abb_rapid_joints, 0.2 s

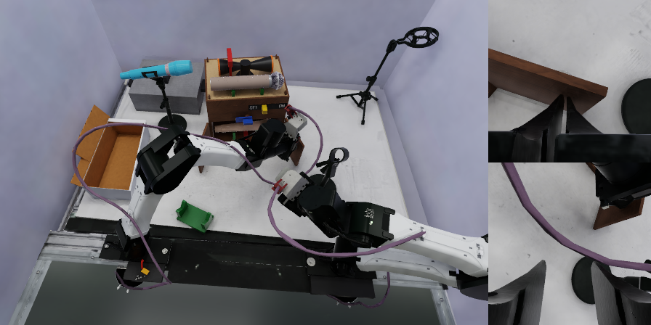R joints 74 35 33 -34 38 -9, 158 -147 182, 76 45 -46, 64 -60 48, 42. L joints -53 121 79 22 -4 -7, 361 -166 109, 62 -71 -35, -73 -68 9, 0. Camera -188 -13 849, 53 2 -85, 7 -100 2
T_ROB_R: MoveAbsJ [73.8,35.2,32.9,-33.7,37.9,-8.6], vmax, fine, tool0;
T_ROB_R: g_MoveTo 41.5;
T_ROB_L: MoveAbsJ [-53.2,120.8,78.7,22.2,-4.3,-6.9], vmax, fine, tool0;
T_ROB_L: g_MoveTo 0.0;

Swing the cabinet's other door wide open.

T_ROB_R: MoveAbsJ [73.4,34.5,32.8,-35.7,39.0,-8.2], vmax, fine, tool0;
T_ROB_R: g_MoveTo 41.9;
T_ROB_L: MoveAbsJ [-54.0,122.7,81.8,20.1,-5.3,-7.5], vmax, fine, tool0;
